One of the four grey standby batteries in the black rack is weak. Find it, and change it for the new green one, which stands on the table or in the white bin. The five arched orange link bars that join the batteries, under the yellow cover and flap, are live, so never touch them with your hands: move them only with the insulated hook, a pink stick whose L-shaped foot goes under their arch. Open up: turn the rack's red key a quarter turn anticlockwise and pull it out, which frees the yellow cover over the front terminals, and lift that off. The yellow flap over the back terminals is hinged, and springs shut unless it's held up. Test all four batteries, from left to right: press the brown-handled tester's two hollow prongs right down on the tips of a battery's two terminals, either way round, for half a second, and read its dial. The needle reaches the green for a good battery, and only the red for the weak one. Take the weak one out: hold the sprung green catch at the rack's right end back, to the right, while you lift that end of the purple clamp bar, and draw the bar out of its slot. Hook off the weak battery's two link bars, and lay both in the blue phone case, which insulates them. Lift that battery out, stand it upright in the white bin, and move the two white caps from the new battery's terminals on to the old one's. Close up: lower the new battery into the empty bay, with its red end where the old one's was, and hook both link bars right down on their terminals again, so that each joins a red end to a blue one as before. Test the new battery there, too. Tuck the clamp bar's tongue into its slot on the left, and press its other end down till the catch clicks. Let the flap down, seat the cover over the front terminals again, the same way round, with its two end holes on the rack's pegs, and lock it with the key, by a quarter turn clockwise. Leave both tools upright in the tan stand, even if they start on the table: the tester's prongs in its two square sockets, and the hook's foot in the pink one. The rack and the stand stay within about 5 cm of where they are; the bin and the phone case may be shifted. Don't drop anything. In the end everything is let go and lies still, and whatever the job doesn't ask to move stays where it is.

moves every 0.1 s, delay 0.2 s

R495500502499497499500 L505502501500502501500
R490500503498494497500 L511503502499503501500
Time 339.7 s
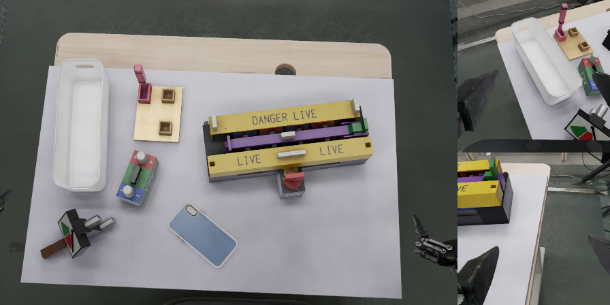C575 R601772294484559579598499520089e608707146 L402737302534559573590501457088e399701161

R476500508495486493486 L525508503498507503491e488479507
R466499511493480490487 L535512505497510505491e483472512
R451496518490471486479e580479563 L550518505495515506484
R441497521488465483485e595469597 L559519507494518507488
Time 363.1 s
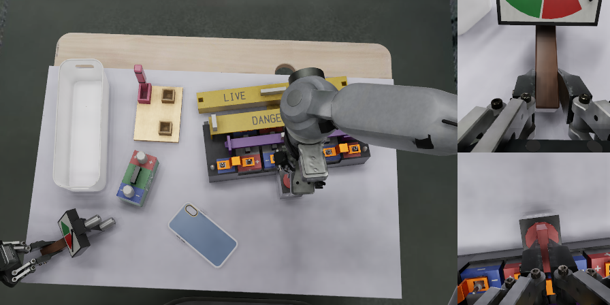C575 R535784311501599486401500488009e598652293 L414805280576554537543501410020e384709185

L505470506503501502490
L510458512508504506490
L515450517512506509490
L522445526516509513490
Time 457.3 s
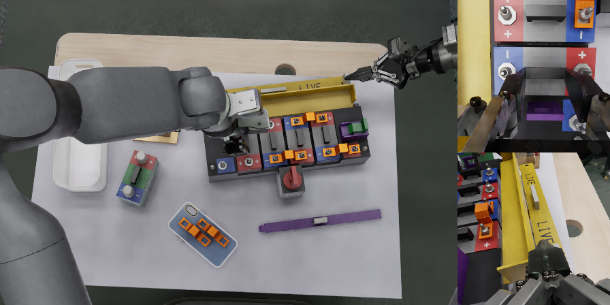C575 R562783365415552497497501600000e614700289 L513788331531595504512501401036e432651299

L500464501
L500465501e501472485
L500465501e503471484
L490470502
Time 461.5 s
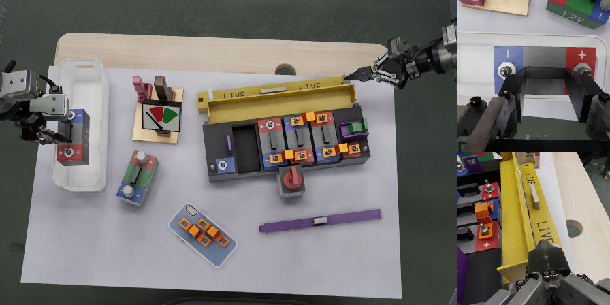C575 R562783365415552497497501600000e614700289 L426771332531595502503501400036e388647259

L500541497
L500529499
L499520499e499513507
L500513500e498510503
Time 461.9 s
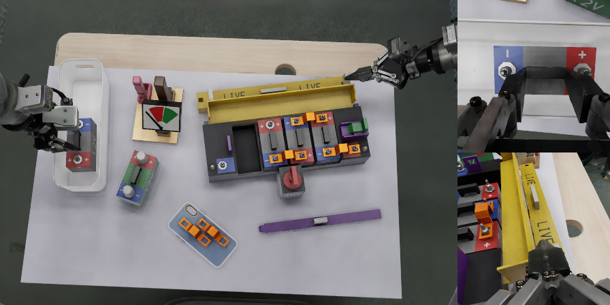C575 R562783365415552497497501600000e614700289 L425787331531595501504500400036e389653265

L501511501
L500507500
L499502500
hold
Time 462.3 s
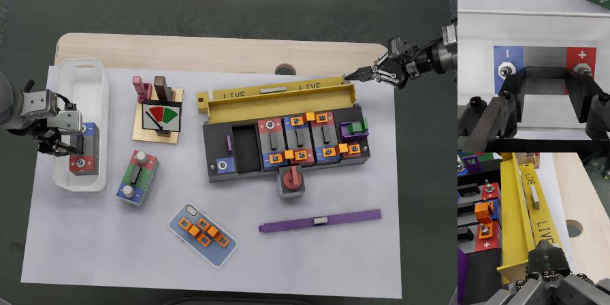C575 R562783365415552497497501600000e614700289 L425791331531595501503500400036e389656267

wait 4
L500501499500500501514
L500501499500500501513
L500501499500500500511
L500500500
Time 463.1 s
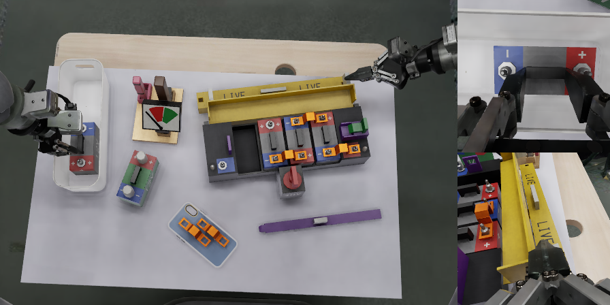C575 R562783365415552497497501600000e614700289 L425792331531595501503500400040e389656268

hold
hold
hold
L500495499
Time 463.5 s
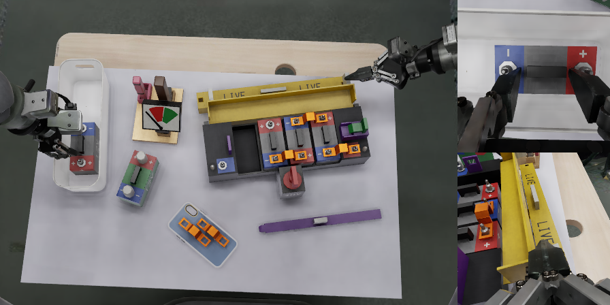C575 R562783365415552497497501600000e614700289 L425791331531595502503501400047e389655267

L500489499
L501480499
L503475499
L512479497500504501500
L521484495500507501500
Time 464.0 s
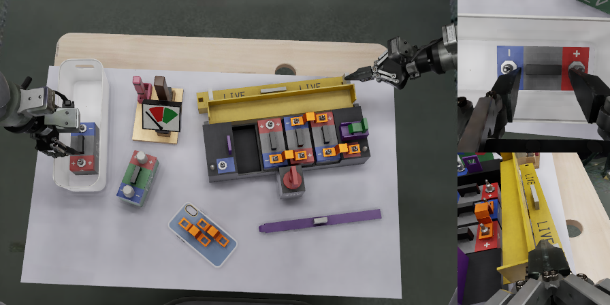C575 R562783365415552497497501600000e614700289 L425785331531595501503500400047e389653266

L535488490500512501494
L545488488501515501494e510491509
L551495486501516502491e514494515
L552502486500516501493
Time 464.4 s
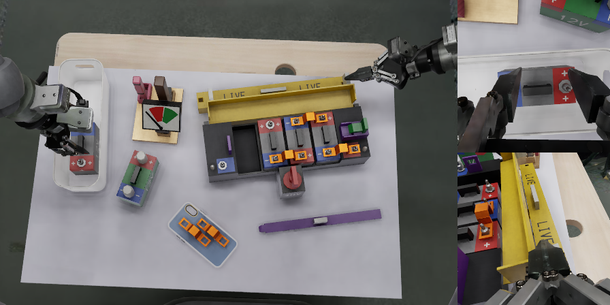C575 R562783365415552497497501600000e614700289 L437780328529596497489501401043e392649267

L543507486499514501491
L533508489500511501494
L521506493500507501500
L514504494500504500500
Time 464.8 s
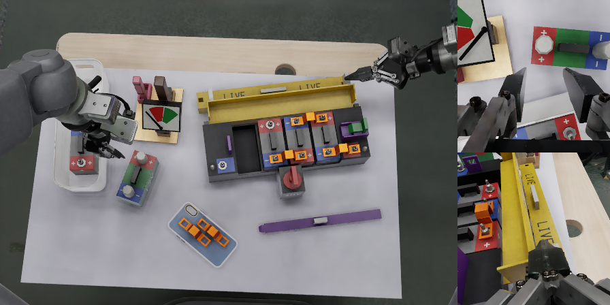C575 R562783365415552497497501600000e614700289 L453781325526596493472501404035e397647273

L506502498
L502502498
hold
hold
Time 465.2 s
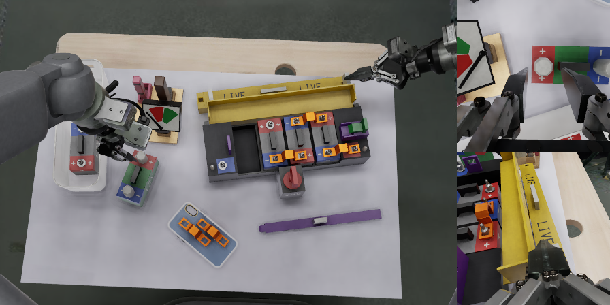C575 R562783365415552497497501600000e614700289 L457782323526596492467501405033e400647276

L502504499
L502508499
L502515499499501501500
L501520499
L501517500
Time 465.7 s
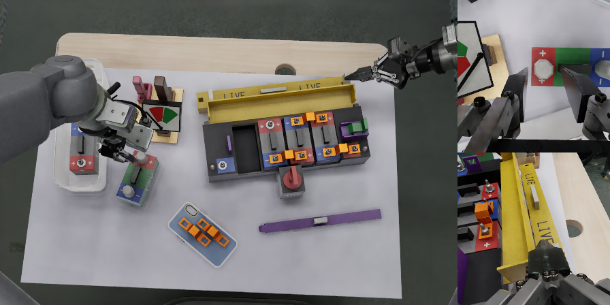C575 R562783365415552497497501600000e614700289 L458785323525596491467500406033e401649278

L500511499
L500505501501500500467
L500502501501500500467
L500500499500500500477
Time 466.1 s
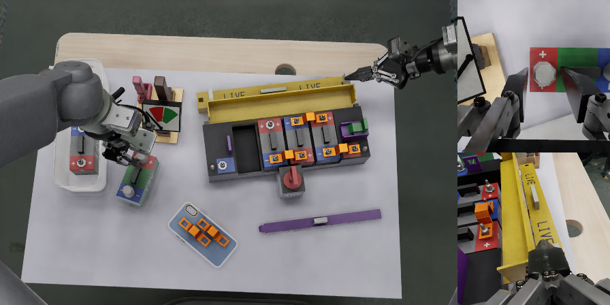C575 R562783365415552497497501600000e614700289 L458790323525596491467500406028e402651281

L500500499500500500482
L500500500500500500482
L500500500500500500482
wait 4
L500494500
L500489500
L500483500
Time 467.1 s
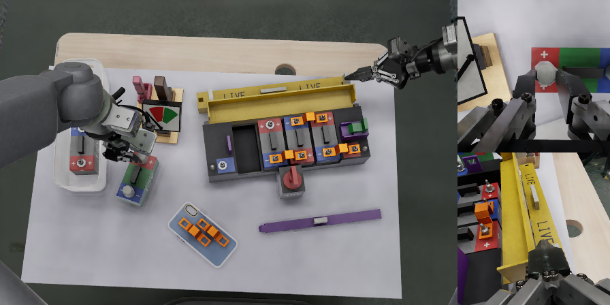C575 R562783365415552497497501600000e614700289 L458790323525597492466501406019e402651280

L500480500
L497480502500499500490
L493482505500498500490
L480484512500493500490
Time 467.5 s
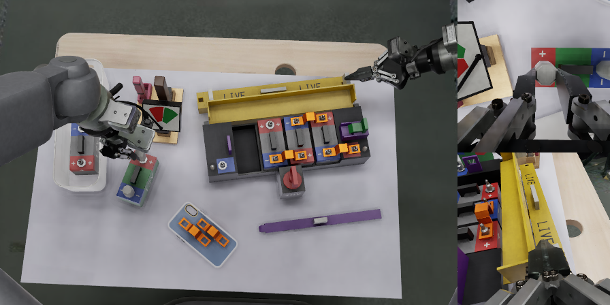C575 R562783365415552497497501600000e614700289 L458783323525597492466501406019e400648277

L468485519500489500490
L453488528501485500490e479507481
L445490533501482500490e479512483
L448498532501483500490
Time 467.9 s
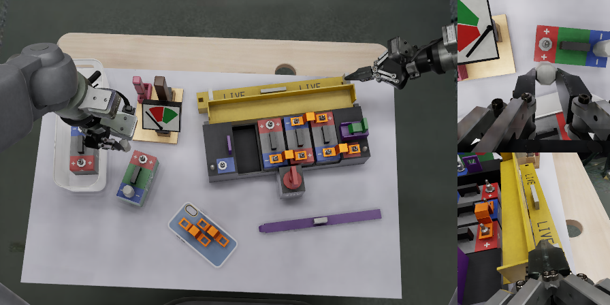C575 R562783365415552497497501600000e614700289 L446777329526596494479500402019e396647272

L455504529501485500490
L468511519500490500490
L476515512499493501490
L489515505499496500490
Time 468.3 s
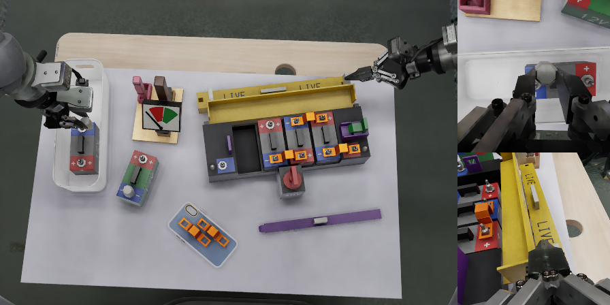C575 R562783365415552497497501600000e614700289 L430777339526596501498501400019e392651268

L497513502
L501507501
L501502501
hold
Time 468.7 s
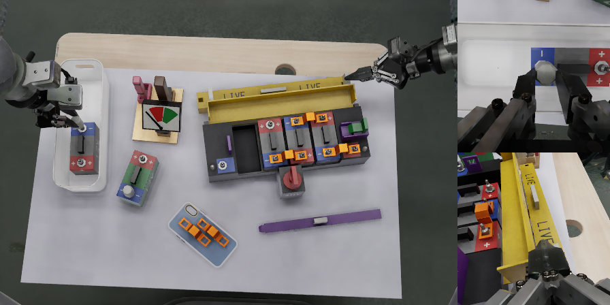C575 R562783365415552497497501600000e614700289 L425783340526597501503500400019e392654270

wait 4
L499501500
L499501499
L499503499
L499505500
L499505499
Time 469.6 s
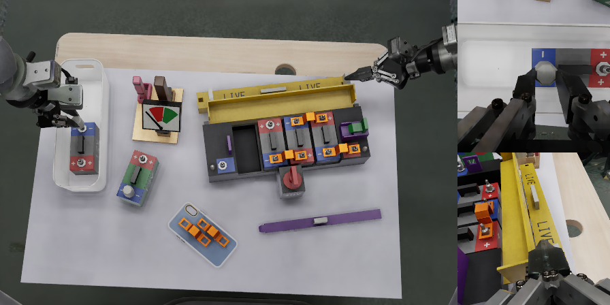C575 R562783365415552497497501600000e614700289 L425783341526596501503500400019e392655271

L499504500
L499504500
L499505500
L500504500
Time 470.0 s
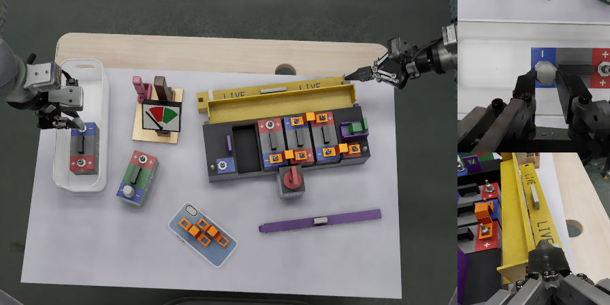C575 R562783365415552497497501600000e614700289 L425785340526596501503500400019e392655271

L500504500
L500504501
L500505500
L500505501
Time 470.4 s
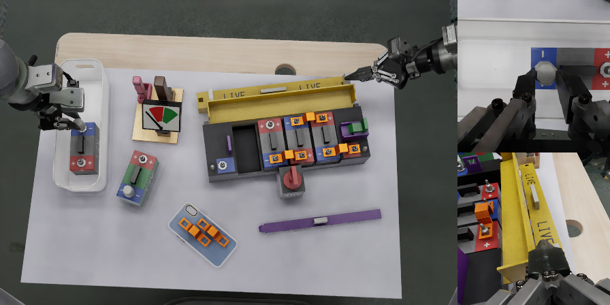C575 R562783365415552497497501600000e614700289 L425786340526596501503500400019e392656272

L500505500
L499505500
L499505500
L500504501
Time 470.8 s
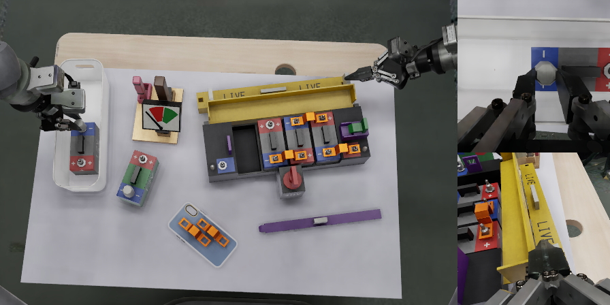C575 R562783365415552497497501600000e614700289 L425788341526596501503500400019e392657273

hold
hold
hold
hold
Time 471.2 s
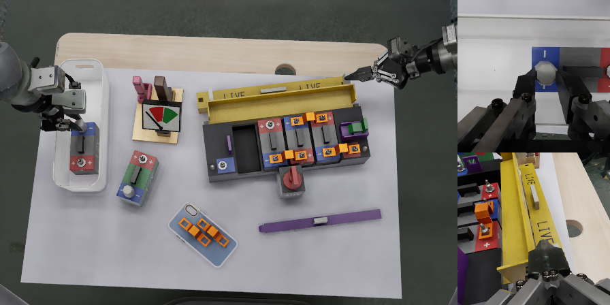C575 R562783365415552497497501600000e614700289 L425789341526596501503500400019e393657273

L499501499500500500514
L499501499500500500513
L500501499500500501512
L500500499500500501505
L500500499
hold
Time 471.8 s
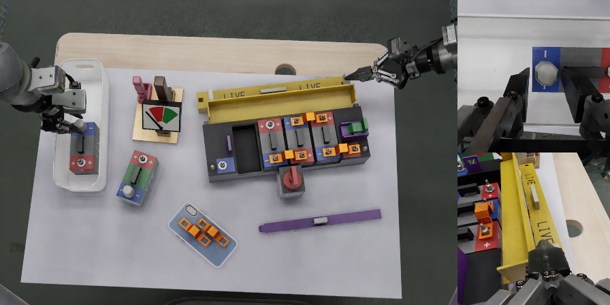C575 R562783365415552497497501600000e614700289 L425789341526597501503500400031e393657273

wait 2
L499494500
L499487500
L502481497500501500500
L504479493500502500500
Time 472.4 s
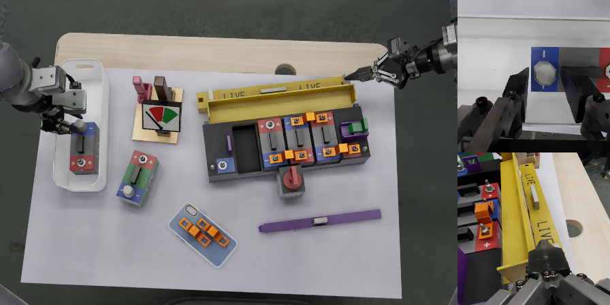C575 R562783365415552497497501600000e614700289 L425788341526597501503500400031e392656273

L513482481500506499500
L520486472500508499500
L531490456500512499500
L538490448500515499500
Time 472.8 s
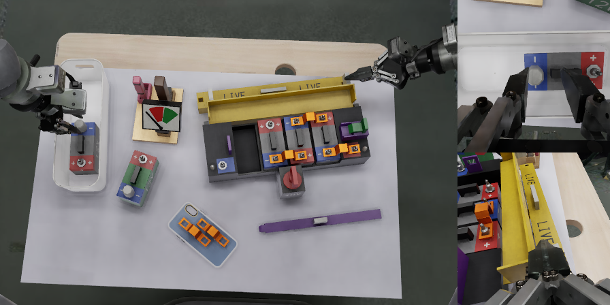C575 R562783365415552497497501600000e614700289 L428781337526597500497501400031e391652268

L541498445499515499500
L538505448499514499500e492503490
L531508455499512499500e493506494
L527507464499510499500
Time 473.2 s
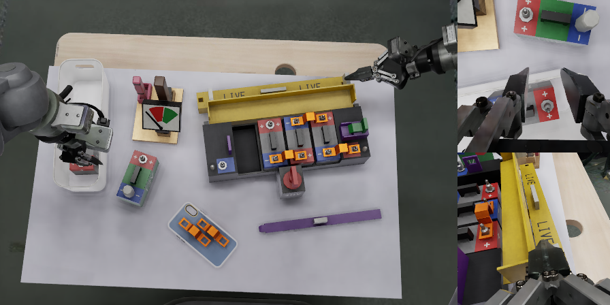C575 R562783365415552497497501600000e614700289 L442779318525597496479501402031e389649262

L518506476500507500500
L511504484499504500500
L505502492
L502501497
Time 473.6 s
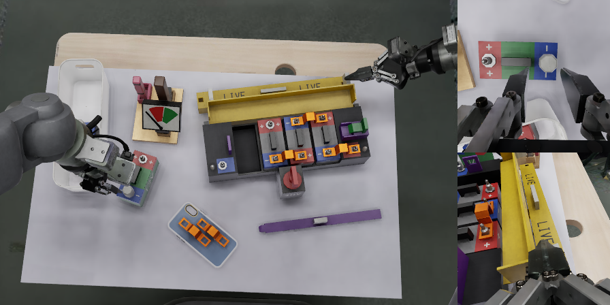C575 R562783365415552497497501600000e614700289 L451782307525597492467501406031e388650261

hold
hold
L501504499
L501508499
L500515499
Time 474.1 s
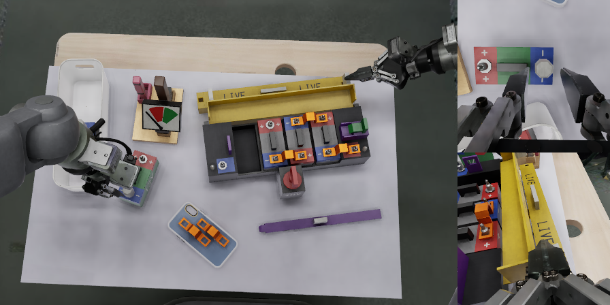C575 R562783365415552497497501600000e614700289 L452782305525596491466500406031e388650262

L500520500
L499517499
L499511499
L499505501501500500468
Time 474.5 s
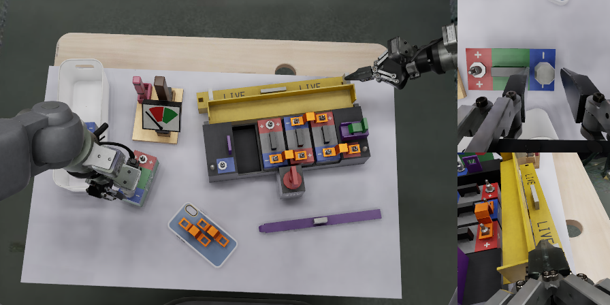C575 R562783365415552497497501600000e614700289 L452788305525596491467500406031e389652264

L500502501501500500468
L500500500500500500478
L500500500500500500482
L499500500500500500482
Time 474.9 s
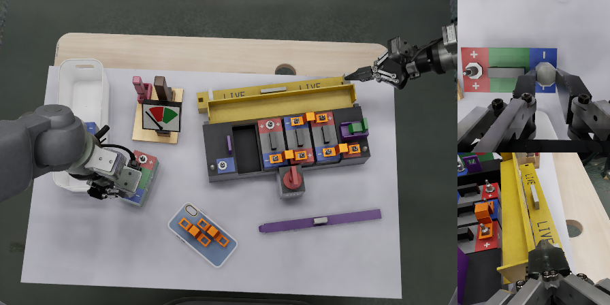C575 R562783365415552497497501600000e614700289 L452790305525596492467501406019e389653265

L499500500500500500482
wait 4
L500495500
L500490500
L500484500
L500481500
L499481502500499499490
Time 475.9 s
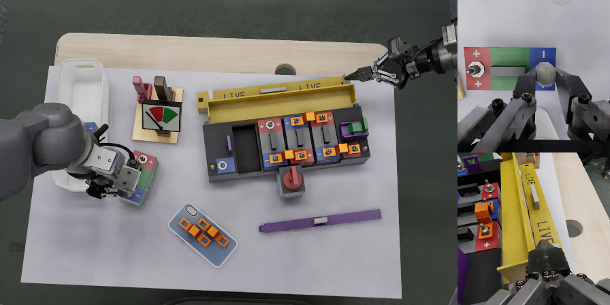C575 R562783365415552497497501600000e614700289 L452787305525597492466501406019e388652264

L496482504500498500490
L486483511500494500490
L477483518501490500490
L463488526501485500490e484509477
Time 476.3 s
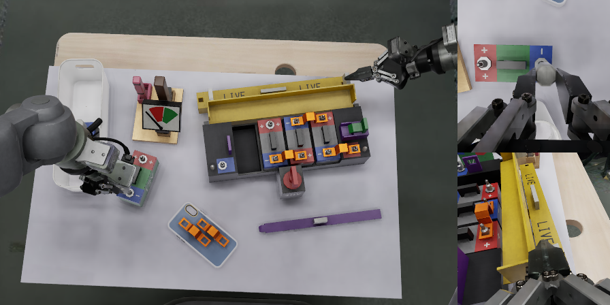C575 R562783365415552497497501600000e614700289 L450780306525596492468500405019e386650259

L456491531500482500490e485513479
L457499531500482500490
L462505529501484500490
L473511518500489500490
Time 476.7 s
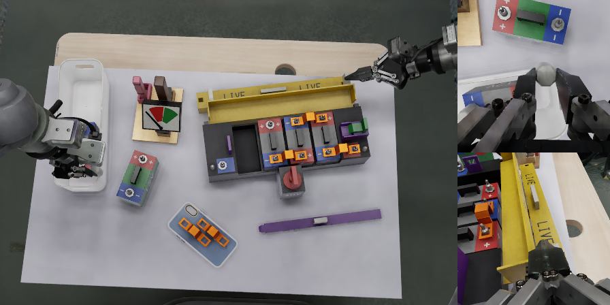C575 R562783365415552497497501600000e614700289 L436776315527596497488500401019e382653252

L481515512500493501490
L492515505500497500490
L498512502
L501507500
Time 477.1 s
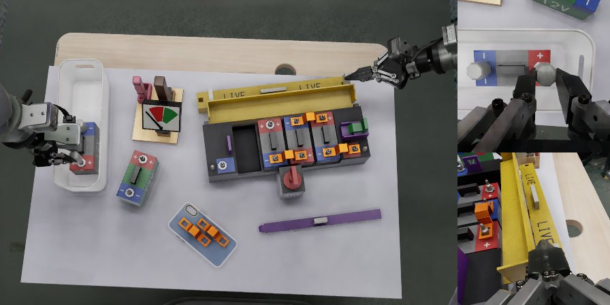C575 R562783365415552497497501600000e614700289 L426780321526596501502501400019e381656251

L501502501
hold
hold
hold
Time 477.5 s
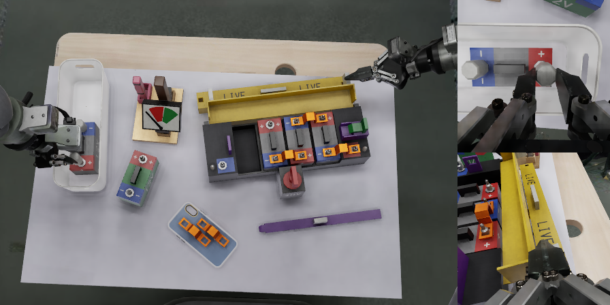C575 R562783365415552497497501600000e614700289 L426783322527596501502501400019e381657253

hold
L500501500
hold
L500503500
L500505500
L500504500
L500504500
L500504500
L500505500
